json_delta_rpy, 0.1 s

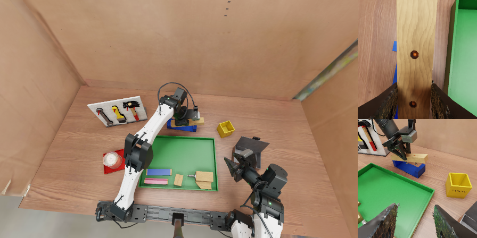R 257 -212 213, 76 51 -41, 54 -84 -5, 42. L 473 -7 112, 12 -42 -90, -99 -10 -9, 39. Camera 62 10 881, 48 3 -87, 8 -100 1

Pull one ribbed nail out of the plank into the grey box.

{"right": {"position": {"x": -2.3, "y": 10.0, "z": 0.0}, "rotation": {"roll": 1.2, "pitch": -0.8, "yaw": 3.5}, "grip": 0.41}, "left": {"position": {"x": -11.1, "y": -4.1, "z": 4.3}, "rotation": {"roll": -2.4, "pitch": 3.1, "yaw": 1.0}, "grip": 0.00}}
